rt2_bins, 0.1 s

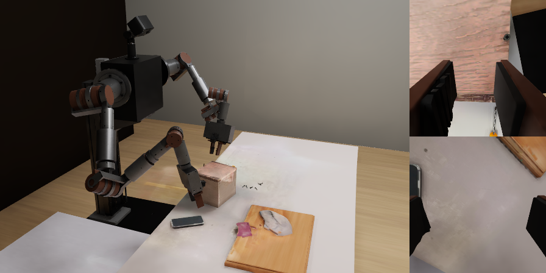R 459 -438 183, 28 3 -96, 63 -76 16, 72. L 392 -13 215, -9 -36 -93, -97 23 0, 26. Camera 940 -1679 936, -32 88 -34, 94 34 0

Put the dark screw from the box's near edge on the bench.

0 128 128 128 128 128 128 1 118 119 124 131 127 125 163
